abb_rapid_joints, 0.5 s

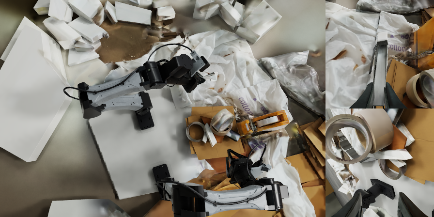R joints -15 96 85 -93 -46 -7, 273 -137 232, 1 74 -67, -24 -65 -72, 37. L joints 0 45 51 -43 5 -20, 264 176 272, 80 -9 -59, 14 -94 33, 11. Camera 20 -84 1113, 7 22 -97, 95 -30 0
T_ROB_R: MoveAbsJ [-14.6,96.2,84.6,-93.4,-45.8,-6.7], vmax, fine, tool0;
T_ROB_R: g_MoveTo 36.9;
T_ROB_L: MoveAbsJ [-0.3,44.8,50.8,-42.6,5.0,-19.9], vmax, fine, tool0;
T_ROB_L: g_MoveTo 11.3;

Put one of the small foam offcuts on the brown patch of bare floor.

T_ROB_R: MoveAbsJ [-5.5,103.1,85.8,-92.5,-65.7,24.3], vmax, fine, tool0;
T_ROB_R: g_MoveTo 35.1;
T_ROB_L: MoveAbsJ [43.5,65.0,58.5,-51.6,35.8,-7.7], vmax, fine, tool0;
T_ROB_L: g_MoveTo 5.3;
